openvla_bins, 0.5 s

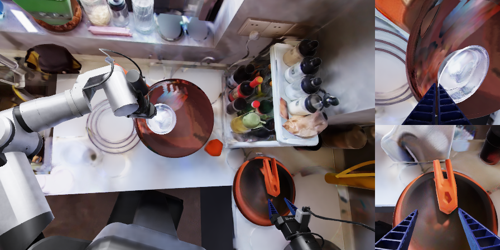R 376 314 813, -14 -61 78, 98 0 18, 73. L -166 -32 776, 5 16 99, 100 6 -7, 6. Camera 910, 18 -13 -97

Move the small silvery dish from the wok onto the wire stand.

128 128 128 128 128 128 183 83 119 47 117 162 148 0
